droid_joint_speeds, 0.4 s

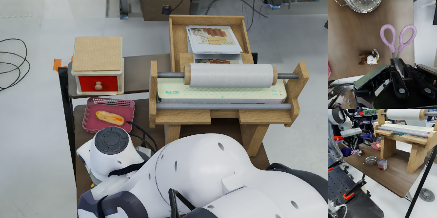R joints 6 33 20 -126 -18 160 -47, 492 281 97, 4 10 -99, -100 8 -3, 15. Camera 136 190 1093, 54 -7 -84, -4 -100 6

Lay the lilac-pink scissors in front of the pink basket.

[0.02, 0.00, -0.01, 0.00, 0.02, 0.00, -0.01, 1.00]
